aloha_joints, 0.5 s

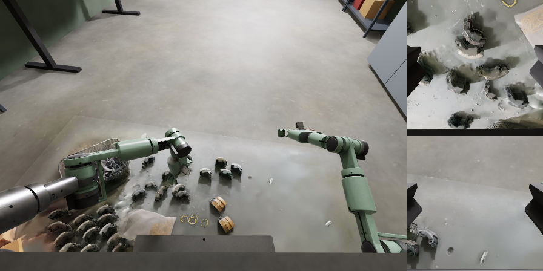R joints 109 -88 -68 -81 14 52 -9, 737 -419 467, 75 2 -67, 1 -100 -2, 75. L joints 37 101 -23 -37 -50 68 67, 569 117 309, 0 0 -100, -83 56 0, 75. Torso joints 321. Base. Camera 107 0 1195, 64 0 -77, 0 -100 0
[0.654, 1.758, -0.409, -0.651, -0.880, 1.186, 1.161, 1.00, 1.898, -1.531, -1.180, -1.406, 0.239, 0.916, -0.160, 1.00, 0.321, 0.000, 0.000, 0.000]

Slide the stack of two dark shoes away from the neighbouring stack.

[0.646, 1.792, -0.398, -0.567, -0.894, 1.159, 1.189, 0.93, 1.898, -1.531, -1.180, -1.406, 0.239, 0.916, -0.160, 1.00, 0.321, 0.000, 0.000, 0.000]
